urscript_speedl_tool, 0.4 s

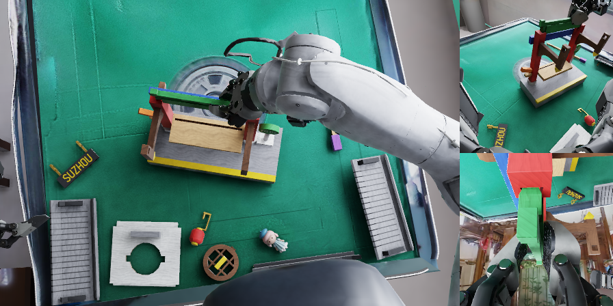R -12 872 242, -47 88 9, -18 1 -98, 16. L -335 816 89, 70 3 71, 71 -16 -69, 120. Camera 1147, 0 98 17, 100 0 0

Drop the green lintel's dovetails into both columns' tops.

speedl(in_tool([0.004, 0.000, 0.008, 0.00, 0.00, 0.00]), a=5) # right
rq_move(255) # right
speedl(in_tool([0.000, 0.000, 0.000, 0.00, 0.00, 0.00]), a=5) # left
rq_move(0) # left
